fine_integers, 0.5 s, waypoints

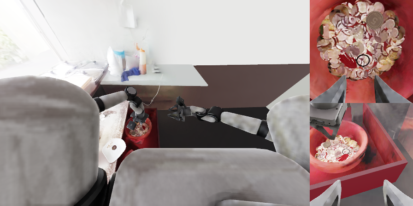R 438 -40 42, 24 87 -42, 97 -26 1, 45. L 415 164 -45, -1 13 -99, 41 90 11, 30. Base. Camera 64 58 513, 70 0 -71, 0 -100 0
43788,-4035,4194,-17541,-13503,-11254,4511,41548,16388,-4494,-6554,-30280,-1870,3030,0,0,0

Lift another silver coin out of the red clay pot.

43755,-4000,4207,-17536,-13501,-11250,4580,41261,16203,-11374,-6878,-30046,-1743,3116,-2,2,-2
